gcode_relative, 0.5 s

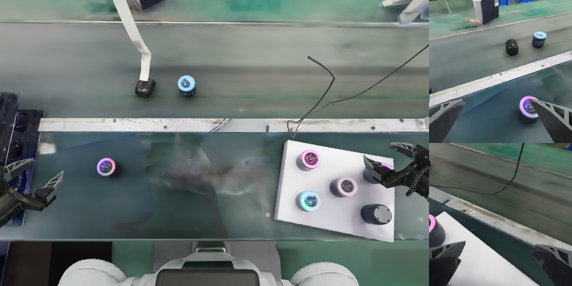R 315 -455 171, 69 32 -65, 44 -90 2, 79. L 256 417 204, 76 -27 -59, -35 -94 -3, 79. Camera 150 -7 847, 27 0 -96, 1 -100 0

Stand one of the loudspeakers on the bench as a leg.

T1 G91 G1 X-51.9 Y-31.3 Z-26.7 A-2.4 B7.3 C3.8 S78.8
